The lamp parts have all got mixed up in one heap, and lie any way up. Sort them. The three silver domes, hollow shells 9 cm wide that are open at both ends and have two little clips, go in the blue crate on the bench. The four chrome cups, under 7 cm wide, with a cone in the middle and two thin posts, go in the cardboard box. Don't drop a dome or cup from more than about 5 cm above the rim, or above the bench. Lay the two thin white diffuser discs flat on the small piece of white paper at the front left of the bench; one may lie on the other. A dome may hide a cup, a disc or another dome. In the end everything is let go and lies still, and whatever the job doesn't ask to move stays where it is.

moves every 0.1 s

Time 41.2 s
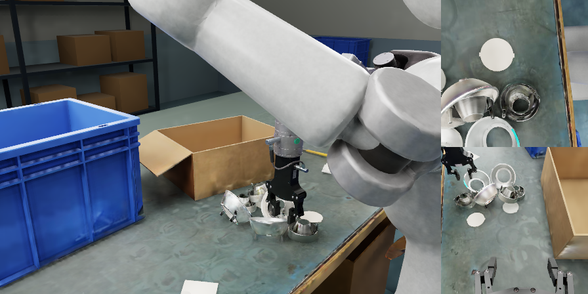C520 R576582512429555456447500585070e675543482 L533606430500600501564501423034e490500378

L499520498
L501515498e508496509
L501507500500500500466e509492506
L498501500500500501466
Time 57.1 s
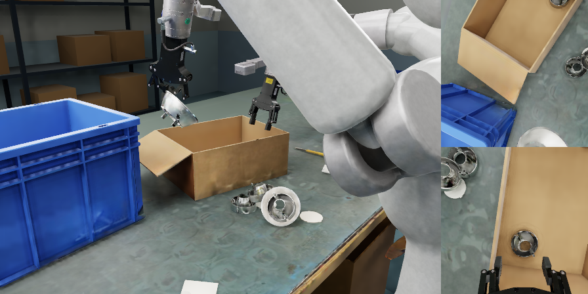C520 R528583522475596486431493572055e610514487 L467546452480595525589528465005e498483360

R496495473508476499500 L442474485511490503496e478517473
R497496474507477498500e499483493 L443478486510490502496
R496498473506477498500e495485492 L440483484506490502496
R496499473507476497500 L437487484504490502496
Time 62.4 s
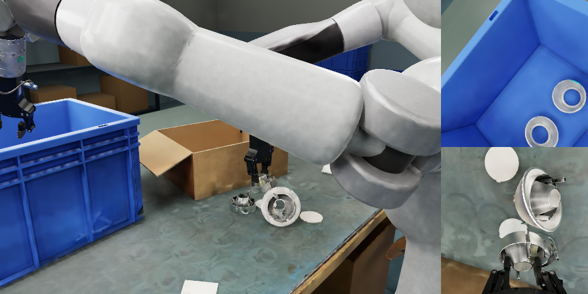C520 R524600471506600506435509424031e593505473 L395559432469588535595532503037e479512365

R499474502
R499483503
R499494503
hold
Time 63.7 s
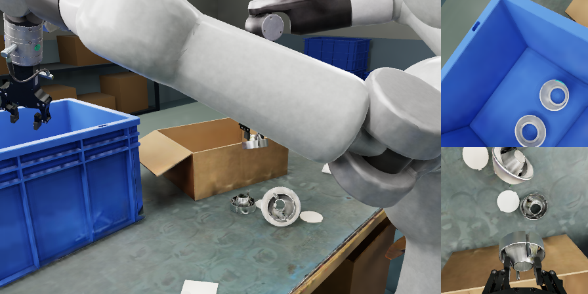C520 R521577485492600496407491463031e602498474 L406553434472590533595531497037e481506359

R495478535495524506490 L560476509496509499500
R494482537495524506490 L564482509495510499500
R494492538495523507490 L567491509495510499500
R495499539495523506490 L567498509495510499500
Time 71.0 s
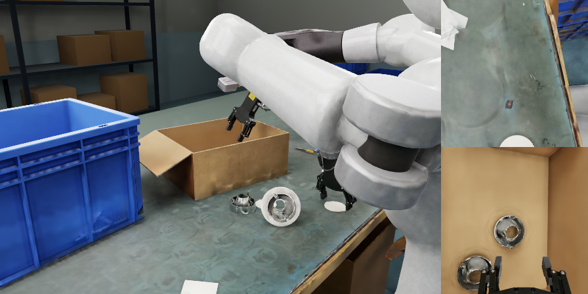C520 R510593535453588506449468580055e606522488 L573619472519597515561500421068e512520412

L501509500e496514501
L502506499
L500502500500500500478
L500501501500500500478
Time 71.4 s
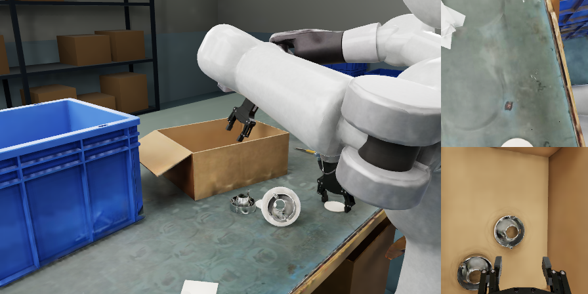C520 R510593535453588506449468580055e606522488 L574621472519597515561500421062e511523412

L500501500500500500486
L500502499500500500495
L500502499500500500495
L500502499500500500495
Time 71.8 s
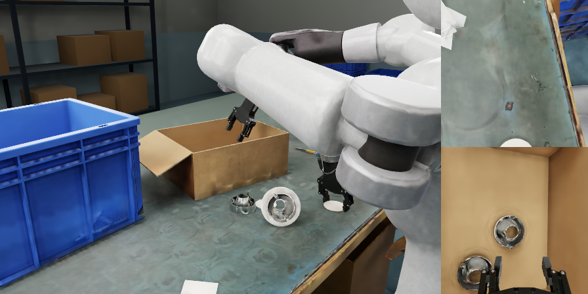C520 R510593535453588506449468580055e606522488 L574621472519597515561500421053e511523412

L500496499500500500505
L500490499
L500482500
L500479500
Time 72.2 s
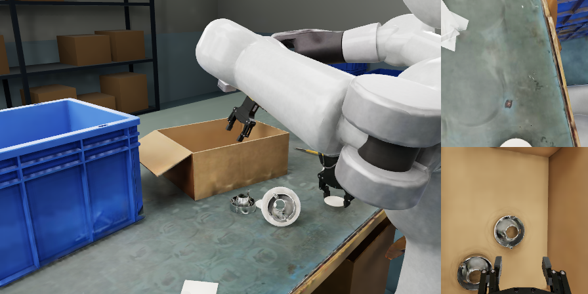C520 R510593535453588506449468580055e606522488 L574616471519597515561500421053e511520411

L500487501
L500496501
hold
hold
L497495491
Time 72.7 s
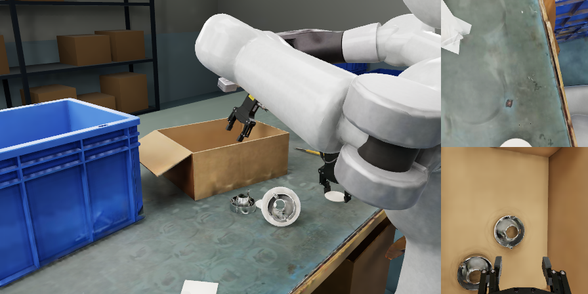C520 R510593535453588506449468580055e606522488 L574613471519597515561500421053e509518410

L494490482
L485485468500501500500
L477482457
L468484453
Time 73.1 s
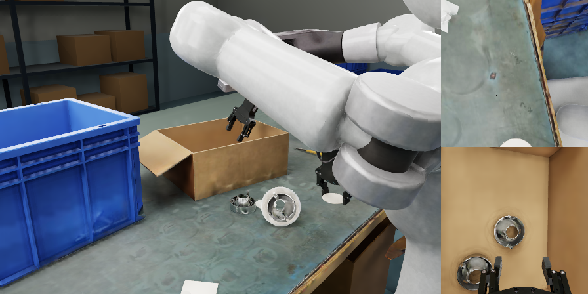C520 R510593535453588506449468580055e606522488 L568609459520597514561500420053e501514403

L464486452
L461490451500501500500e469479449
L458493453e472481444
L455497454
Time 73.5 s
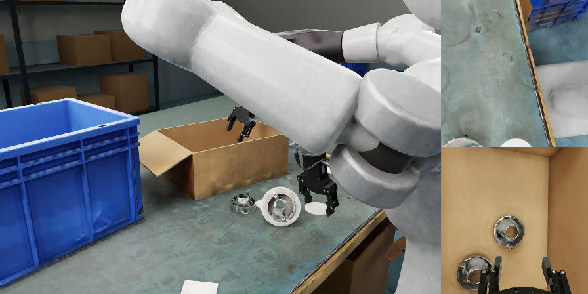C520 R510593535453588506449468580055e606522488 L551604436519597514559500419053e487506379

L455499455
L454501456499500499500
L453503457498500498500
L452505459498500498500
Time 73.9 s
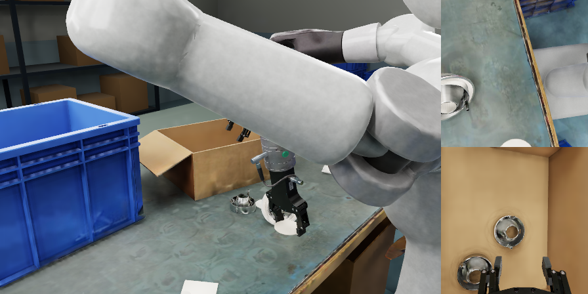C520 R510593535453588506449468580055e606522488 L532605417521597512557498418053e480508351

L452507460498500498500
L452509462e500536425
L451510464501498499500e505550423
L453513466503497499500
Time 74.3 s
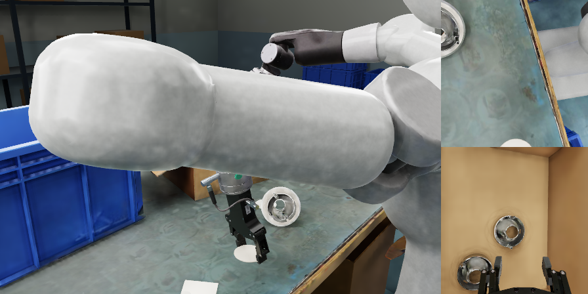C520 R510593535453588506449468580055e606522488 L514609403521597510556497417053e481518325

L452515468503498500500
L457515473
L461515478502498499500
L472511485
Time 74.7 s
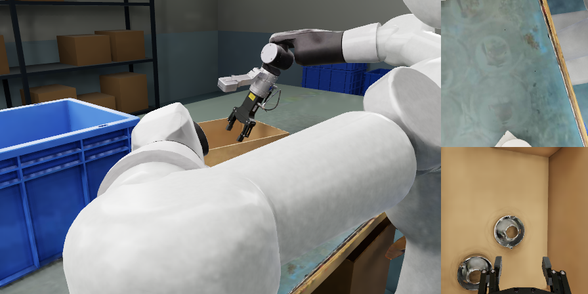C520 R510593535453588506449468580055e606522488 L494615390520597513556500417053e490537305

L482508490
L491509495e501497499
L498511498e498491502
L502510497
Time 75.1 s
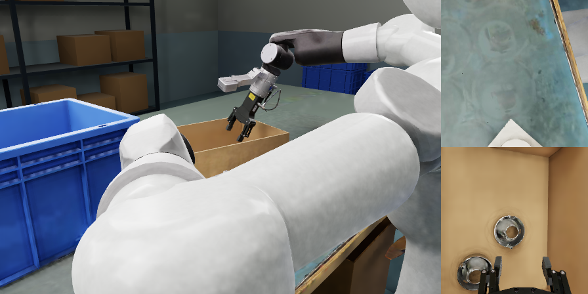C520 R510593535453588506449468580055e606522488 L490618389519597515557501418053e491538303

L502507497
L500503500499500500514
L500501500500500500512
L501501500500500500508
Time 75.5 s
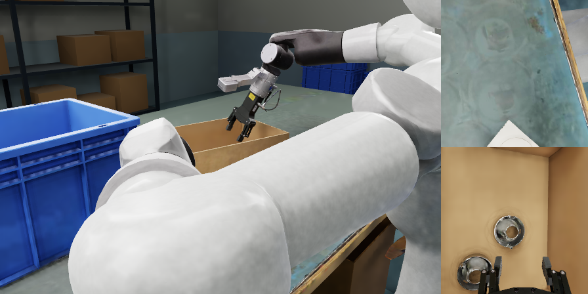C520 R510593535453588506449468580055e606522488 L490619388520597514557500418063e491538303

hold
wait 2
L501495500500501500505
L500488500500501500505
L491480506
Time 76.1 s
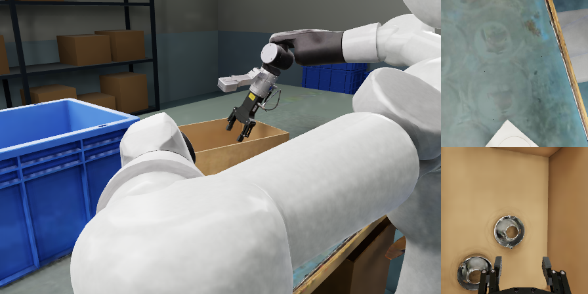C520 R510593535453588506449468580055e606522488 L490616388521597513557499418068e491538303

L484475511
L487483509
L495494504
hold
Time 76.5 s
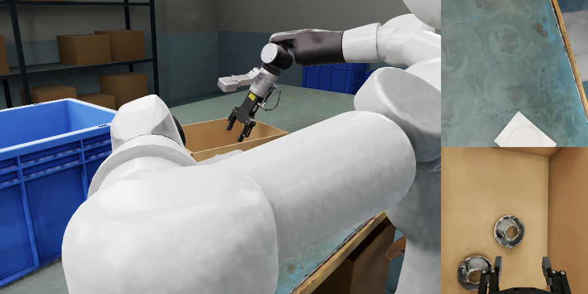C520 R510593535453588506449468580055e606522488 L487611390520597514557500418068e490536305

hold
R501492493501499498500 L496495501502497498500
R503483487501499496500 L493491502503494497500
R506471472503497494500 L485485504507490495500
R509466459506496492500 L481480505509487492500
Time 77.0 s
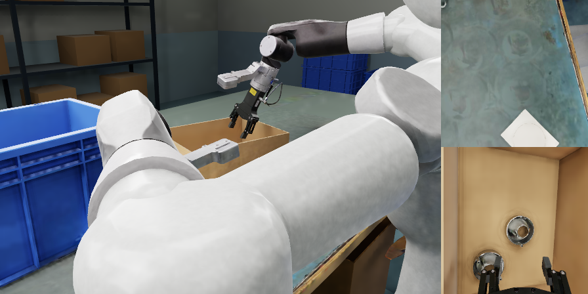C520 R512589529459591506446470578055e607516487 L485608391523595520563501422068e491538303

R510470447507495491500 L477477506510484491500
R512478442506494491500e515472491 L476476506511483492500
R514489439506494490500e511479492 L476476505511483491500
R513495436505495491500 L477475505511483491500e509501491
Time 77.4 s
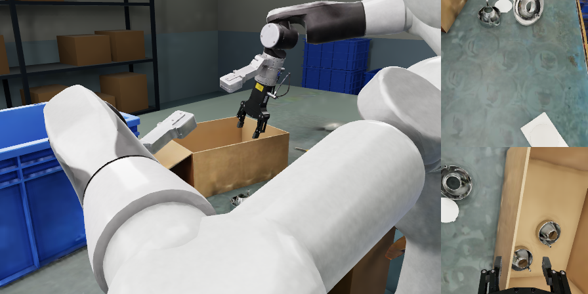C520 R518582506472595512437472572055e613504483 L476598394529587540579502439068e496543299

R513501436506494490500 L478478505510485492500e507497493
R512505436506494490500 L481484502508487493500
R512509437506494490500 L486489501505490495500
R513511437506493490500 L490491501504494497500
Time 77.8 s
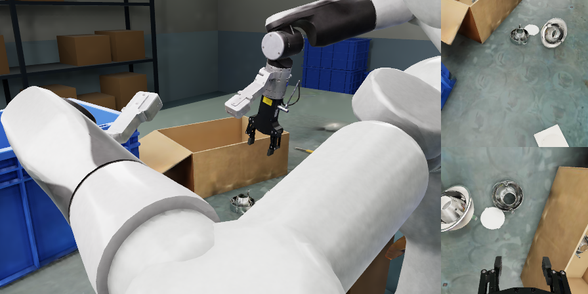C520 R526585478487597520427477565055e608497476 L468590396528578556590500455068e498543296

R513512437506493490500 L494495501502497499500
R513513437506494489500 L496498500
R511513444506495490500 L498499500
R509512449505495492500
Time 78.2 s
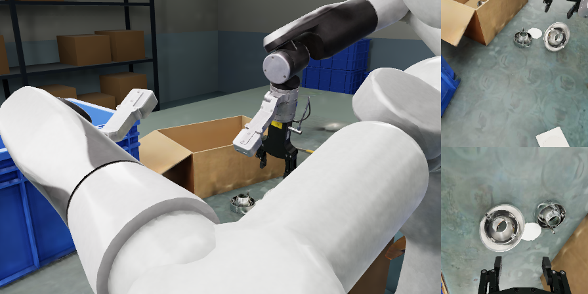C520 R532590454499596528421483558055e597495468 L468589396528577558590500457068e498543296

R507510463503496494500e479493474 Le500493499
R505507475502497496500e486490475 Le500492499
R501500493503498499500 L501503499
L501502499
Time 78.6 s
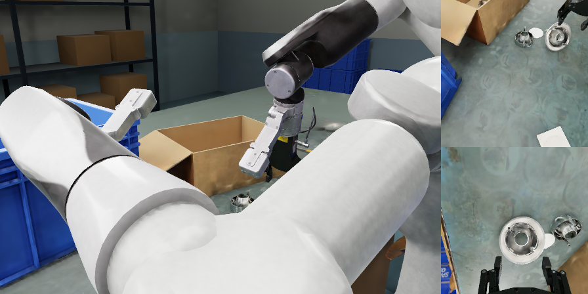C520 R534593446503595530418485555055e591493461 L467589396527577558591500458068e498541296

hold
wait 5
R501509503
R501519506499498499500
R503523506498497498500e495506501
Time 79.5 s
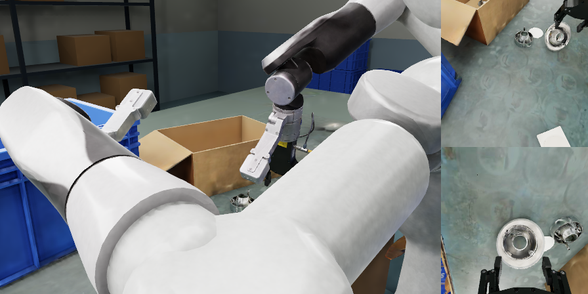C520 R533596447502595530417485553055e590494461 L467589396527577558590500457068e498541296

R503521506e496503499
R503517506
R502516504
R502515502
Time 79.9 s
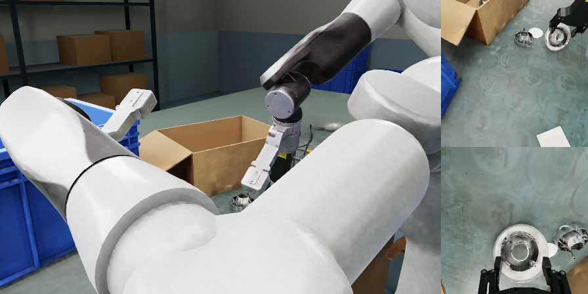C520 R534604450502595530416486552055e589497462 L467589396527577558590500457068e498541296

R502514502
R501514502e496502498
R501513503e496501496
R500509505
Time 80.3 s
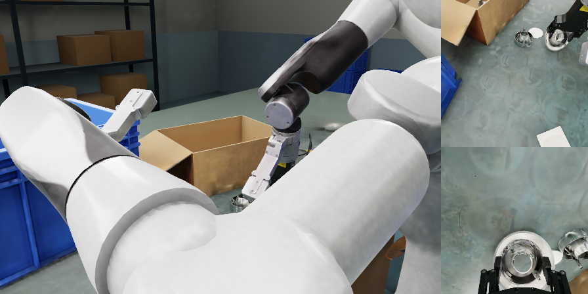C520 R534609451503595530416486552055e587498462 L467589396527577558590500457068e498541296

R500508503
R501506500500499500460
R501503499500499500460
R501501499500500500460
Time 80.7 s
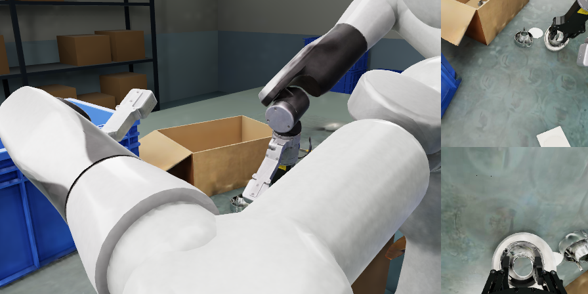C520 R534610452502595530415486551034e587499462 L467589396527577558590500457068e498541296

R500501499499500500467
R500501499499500500467
R500501499499501500467
R499499497
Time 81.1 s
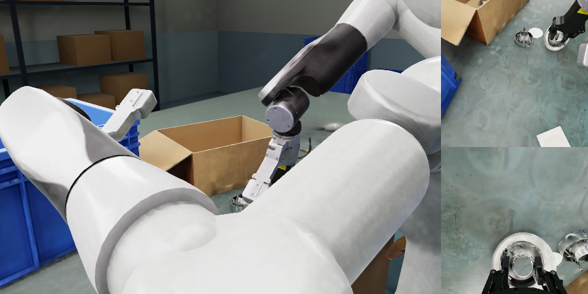C520 R534610452502595530415486551034e587499462 L467589396527577558590500457068e498541296

R498496495
R496491491
R494487490
R493482490e500487485
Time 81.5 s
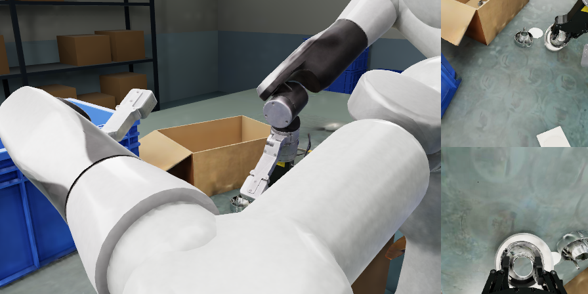C520 R533608449503596529415486552034e587498460 L467589396527577558590500457068e498541296

R494478491e502484484
R494474495
R496474497
R497483499
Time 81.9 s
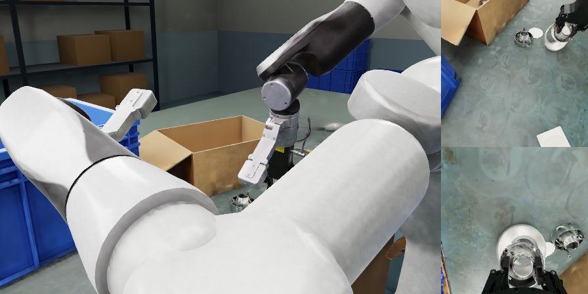C520 R532598446503596529415487552034e589491455 L467589396527577558590500457068e498541296

R497493500
R498499500
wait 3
R498490502499502501490
R497481505497505502490
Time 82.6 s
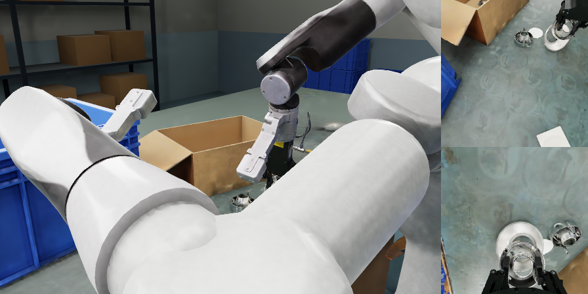C520 R532595447503596528417487554034e591490455 L467589396527577558590500457068e498541296

R490468520495509506490
R486462532493512508490
R482463545493515509490
R480467549492515509490
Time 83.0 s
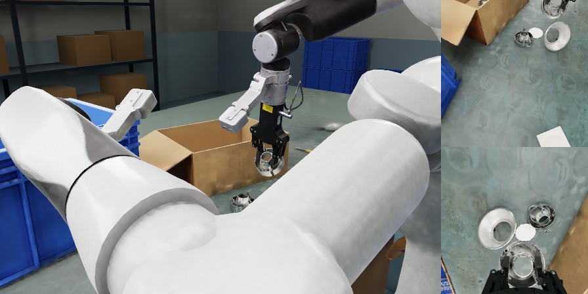C520 R525581460497598518428485568034e599487460 L467589396527577558590500457068e498541296

R479472553492515509490 L507500507499501501500
R478477554492516509490 L515500515497501502500
R479484555491516509490e502520524 L527500528494502504500
R479488556491515509490e498526525 L536500536491503506500e478484522
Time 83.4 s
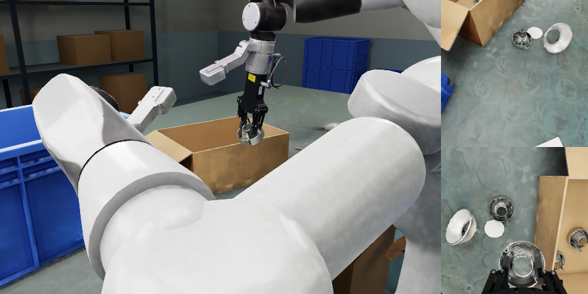C520 R517572479488599510444485582034e601490467 L473590402525580554591500458068e496540298

R478495555490515509490 L543500541490505507489
R477500555490515508490 L546503543490506506489
R479513555491515508490 L546502544490505506482
R479523553492515508490 L545501544490505507487
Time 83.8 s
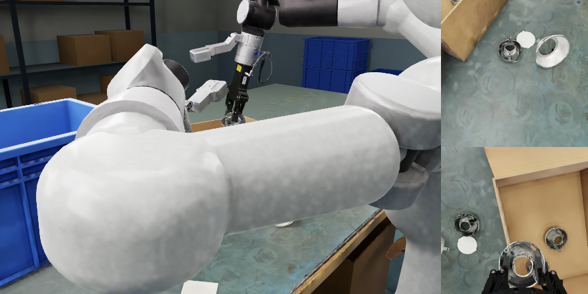C520 R507571502476597500465491593034e596502473 L490590419520589541589501454054e483532315

R485535538491513506490e484547515 L546501543490506508481
R490543524492512506490e493543515 L546501544489506507487
R494537508493508505490 L546501544489505507491
R500525504496506503490 L544501545490505508500
